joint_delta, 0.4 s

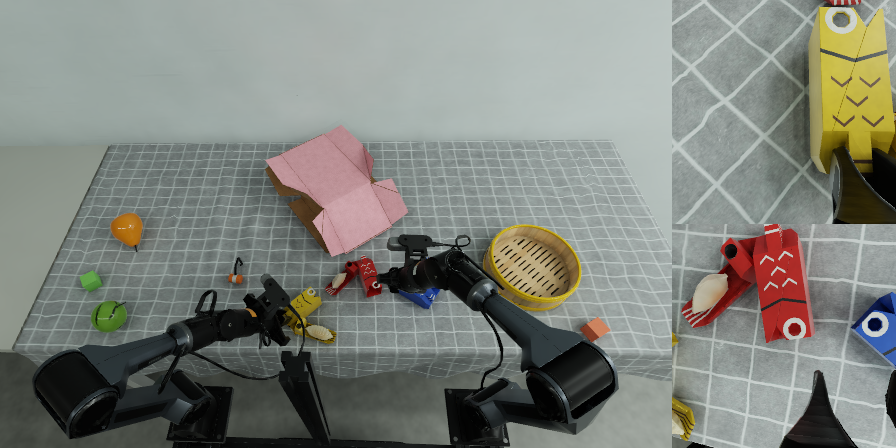R joints 28 79 -48 5 42 21, 254 -137 106, 30 22 -93, 9 -97 -20, 35. L joints -36 68 -18 -36 11 44, 192 132 46, 37 -41 -83, -73 -68 1, 12. Camera -154 -21 939, 57 3 -82, 2 -100 -2

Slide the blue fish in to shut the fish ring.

R375437578630479127501 L500500500500500500488
